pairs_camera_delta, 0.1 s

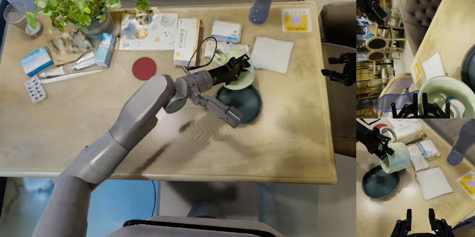R 394 -133 680, -55 -22 81, 56 -82 15, 31. L 191 -149 762, 85 -34 41, -17 55 82, 8. Camera 865, -10 -24 -96

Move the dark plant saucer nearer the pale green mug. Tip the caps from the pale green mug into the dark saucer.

R: position x=+0 y=+0 z=+0 rotation rx=+0.0 ry=+0.1 rz=+0.1 grip=+1 | L: position x=+1 y=+7 z=+2 rotation rx=+4.1 ry=+0.0 rz=+0.0 grip=-8
